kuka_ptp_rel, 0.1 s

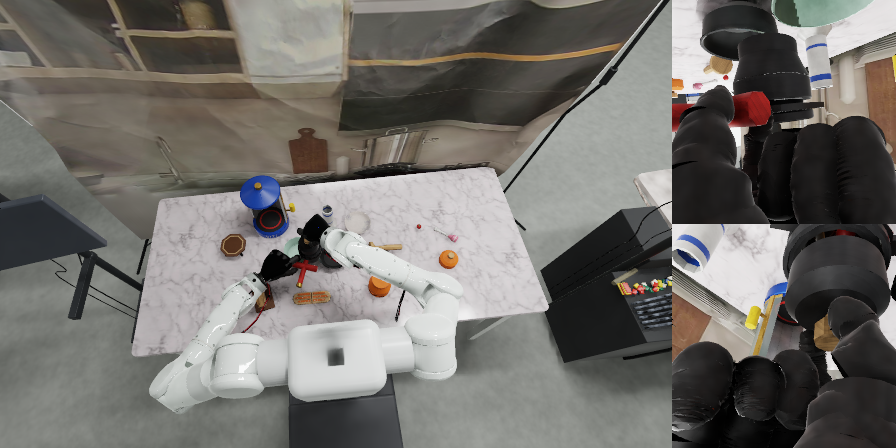R joints -51 -63 33 -111 -59 12 45, 444 68 235, -8 40 -91, -94 -34 -6, 18, tips 6 -145 197, -5 -161 185, -12 -132 120, 20 -127 119, 24 -145 107. L joints 99 -38 -65 -103 64 -19 28, 386 116 154, 4 -76 -65, 86 -31 41, 21, tips -10 141 207, -5 165 191, -15 134 118, 3 130 109, 11 131 104. Camera -125 -11 1367, 48 -2 -88, -9 -100 -3

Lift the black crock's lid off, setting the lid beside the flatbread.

R: PTP_REL {A1 1.18, A2 0.22, A3 1.06, A4 -1.89, A5 0.97, A6 0.41, A7 2.57}
R: GRIP(0.0)
L: GRIP(0.0)
